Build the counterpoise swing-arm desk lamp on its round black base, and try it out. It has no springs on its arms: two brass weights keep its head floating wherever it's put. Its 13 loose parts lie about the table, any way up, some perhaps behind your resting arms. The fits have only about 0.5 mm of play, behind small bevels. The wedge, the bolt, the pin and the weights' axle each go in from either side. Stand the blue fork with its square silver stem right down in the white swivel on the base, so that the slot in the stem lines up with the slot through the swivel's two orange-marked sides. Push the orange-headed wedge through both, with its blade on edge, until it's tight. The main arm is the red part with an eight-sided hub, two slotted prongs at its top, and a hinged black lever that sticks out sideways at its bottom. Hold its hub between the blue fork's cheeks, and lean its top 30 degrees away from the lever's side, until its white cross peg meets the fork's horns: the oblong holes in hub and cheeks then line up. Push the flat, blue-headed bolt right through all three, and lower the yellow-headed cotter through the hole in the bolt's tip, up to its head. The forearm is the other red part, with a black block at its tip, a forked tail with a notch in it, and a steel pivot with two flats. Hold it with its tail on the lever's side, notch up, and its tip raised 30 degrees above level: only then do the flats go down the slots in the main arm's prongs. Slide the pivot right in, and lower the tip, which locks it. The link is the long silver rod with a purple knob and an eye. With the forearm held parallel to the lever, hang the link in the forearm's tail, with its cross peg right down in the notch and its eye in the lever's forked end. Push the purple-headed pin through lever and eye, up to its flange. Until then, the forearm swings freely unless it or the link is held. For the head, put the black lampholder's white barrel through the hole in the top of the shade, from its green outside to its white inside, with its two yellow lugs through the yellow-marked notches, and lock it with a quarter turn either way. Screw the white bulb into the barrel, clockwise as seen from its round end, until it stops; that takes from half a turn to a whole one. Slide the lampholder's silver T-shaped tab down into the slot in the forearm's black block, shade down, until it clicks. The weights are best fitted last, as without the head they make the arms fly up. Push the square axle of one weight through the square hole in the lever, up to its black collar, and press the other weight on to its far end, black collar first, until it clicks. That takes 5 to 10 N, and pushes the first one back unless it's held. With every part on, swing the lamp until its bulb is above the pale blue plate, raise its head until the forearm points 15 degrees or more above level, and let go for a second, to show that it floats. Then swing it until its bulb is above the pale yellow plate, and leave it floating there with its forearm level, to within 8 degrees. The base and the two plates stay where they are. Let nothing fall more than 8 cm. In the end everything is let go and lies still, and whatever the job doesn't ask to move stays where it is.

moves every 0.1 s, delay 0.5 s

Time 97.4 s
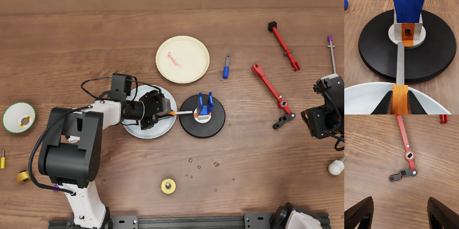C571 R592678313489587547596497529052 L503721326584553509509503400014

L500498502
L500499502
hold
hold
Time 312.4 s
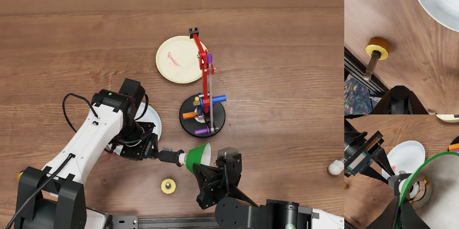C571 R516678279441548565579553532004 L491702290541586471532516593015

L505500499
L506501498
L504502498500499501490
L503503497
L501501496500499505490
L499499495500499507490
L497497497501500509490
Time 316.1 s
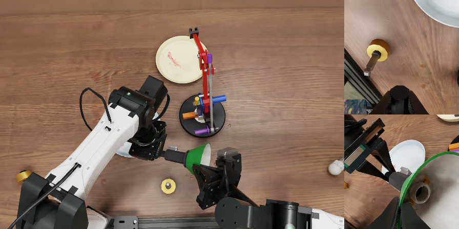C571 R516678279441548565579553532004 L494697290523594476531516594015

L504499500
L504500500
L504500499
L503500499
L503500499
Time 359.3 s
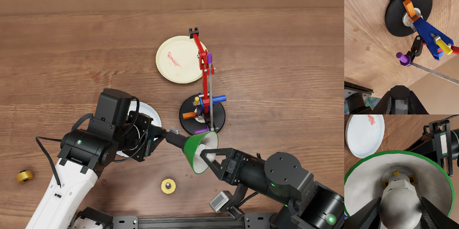C571 R521661283423542547450414495036 L498676300562574525524451584015

R498504501445529532500
R498504501441531534500
R498504501439532535500
R498504500438532536500
R498504500437532536500
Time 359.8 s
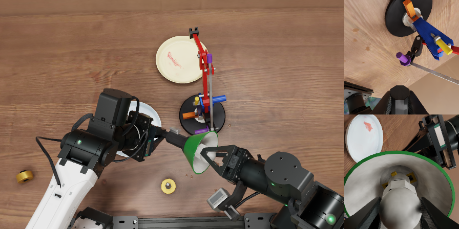C571 R521660283422542547465409524036 L498676300562574525524451584015

R499504500437532536500
R499504499437532536500
R498503498437532536500
R498503498437532537500
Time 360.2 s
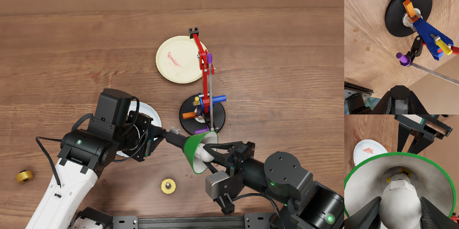C571 R521660283422542547509433574036 L498677300562574525524451584015

R497503497436532537500
R497502497436532538500
R498502497434533538500
R498502498434534538500
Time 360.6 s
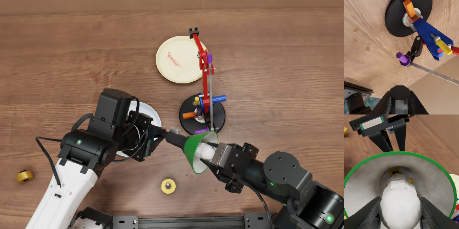C571 R521660284423542548546484587036 L498677300562574525523451584015

R498501498434534538500
R498501498434534538500
R498501499434535538500
R498500499438533536500
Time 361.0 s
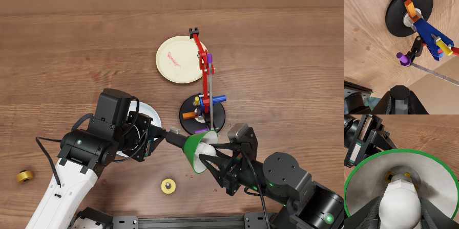C571 R521661284422542547563555555036 L498677299562574525523452585015

R499500500442531533500
R499500500458522524500
R499499500473514515500
R499500501484509508500
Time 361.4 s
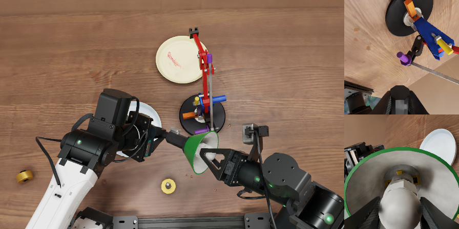C571 R521661284422542547548588501036 L498677299562574525524452584016

R499500501490506505500
R500500501493504503500
R500501500498501500490
R500501499503498498490
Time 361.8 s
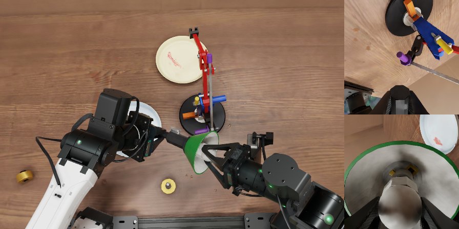C571 R521661283422541547515585449036 L498676299562574525524451584016

R500501499504498498525
R500501499504498498526
R500501500504498498515
R500501499503498498500
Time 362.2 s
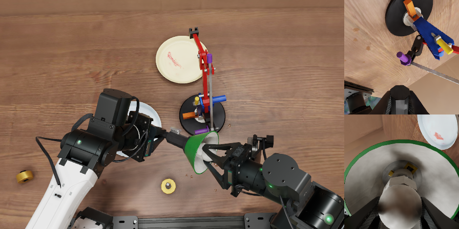C571 R521661283422541547510582444036 L498677299562574525524451584016

R500501499504498498500
R500501500504498498500
R500501500503498498500
R500501500503498498500
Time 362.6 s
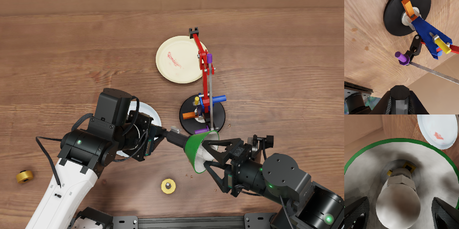C571 R521661283422541547510582444060 L498676300563574526524450584016

hold
hold
hold
hold
R503499498508496496500
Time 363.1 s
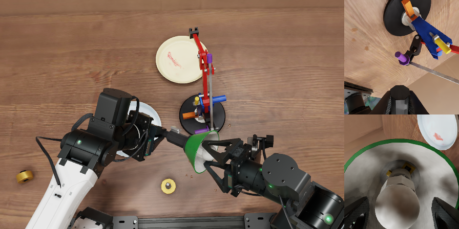C571 R521661283422541547511583445060 L498676300563574526524450584016

R507498496516492491500
R508497496529485483500
R508498497539480477500
R506498500547476474500
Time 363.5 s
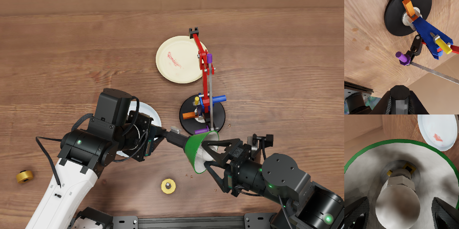C571 R521662283422542546513584447060 L498676300563574525524451584016

R505498501551474472500
R502501502551473471500
R499502502551474471500
R497502502544477475500
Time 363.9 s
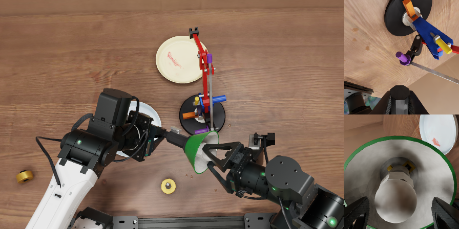C571 R522661282421542546526589464060 L498676300563574525524451584016

R495503503537481479500
R494504504528486484500
R494506505521489487500
R496505504512494491500
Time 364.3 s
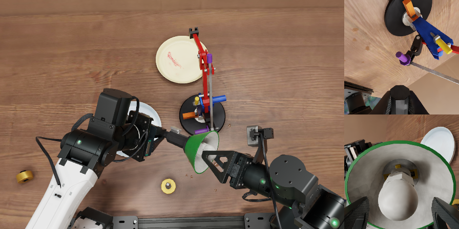C571 R523661282421541546555580523060 L498676300563574525524451584016

R498503502506497495500
R499501501503499498500
hold
hold
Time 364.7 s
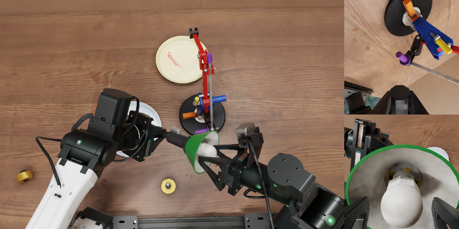C571 R522662283421540546560559554060 L498676300563574525524451584016

hold
R501499502
R502497503500500501500
R501497502
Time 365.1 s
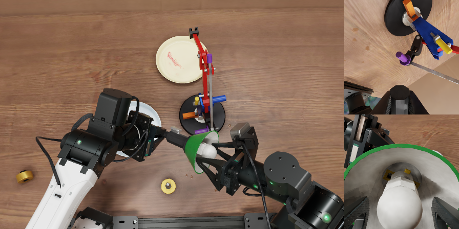C571 R521663284421541546561551561060 L498676300563574525524451584016

R500497501
R500497500
R500497500
R500497501
R500497501
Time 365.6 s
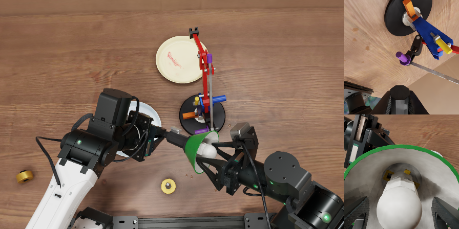C571 R521663284421541546561550561060 L498676300563574525524451584016

R500498500
R499497500
R500497500
R500497500
